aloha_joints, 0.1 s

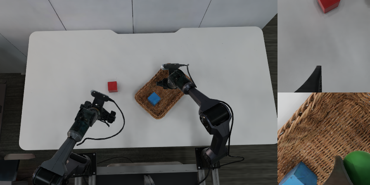R joints 26 112 -74 -11 48 34, 366 -153 98, 15 -2 -99, 0 -100 2, 43. L joints -25 70 -41 1 45 -1, 230 198 192, 29 -13 -95, -41 -91 -1, 98. Camera 5 36 1336, 26 -1 -97, -6 -100 0
[-0.441, 1.229, -0.707, 0.011, 0.788, -0.018, 0.99, 0.454, 1.962, -1.283, -0.197, 0.833, 0.585, 0.43]

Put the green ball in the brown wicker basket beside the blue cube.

[-0.441, 1.229, -0.707, 0.011, 0.789, -0.018, 1.00, 0.459, 1.958, -1.303, -0.196, 0.825, 0.587, 0.21]
